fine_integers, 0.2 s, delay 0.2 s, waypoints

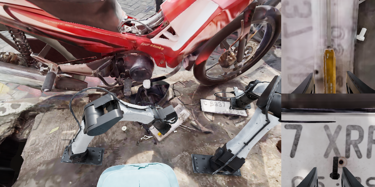R 352 -560 45, 11 -6 -99, -8 -100 5, 29. L 181 -96 74, 8 -32 -94, -72 -67 16, 37. Camera -80 -6 834, 55 7 -83, 7 -100 -4
35232,-55970,4485,30768,-1251,1805,2931,18102,-9569,7363,26354,-11148,2965,3705

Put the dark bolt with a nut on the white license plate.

32067,-42314,10529,31565,6274,-1025,3040,16944,4452,11793,29387,-4748,1571,3832
